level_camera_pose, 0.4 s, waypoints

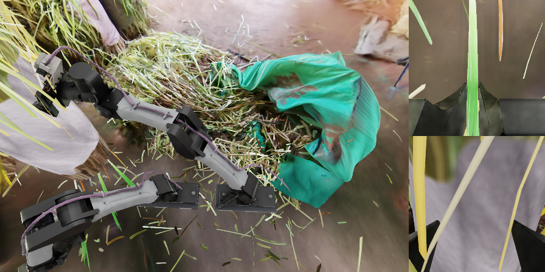R -501 515 425, -99 -12 6, 6 1 100, 87. L -496 933 77, -23 74 63, 93 -3 37, 14. Camera 959, 0 88 48, 100 0 0
R375629356401488506506501600087 L376733269477574563593497537014

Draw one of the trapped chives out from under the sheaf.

R372628349401487499499501600087 L380734259472574561590498543011
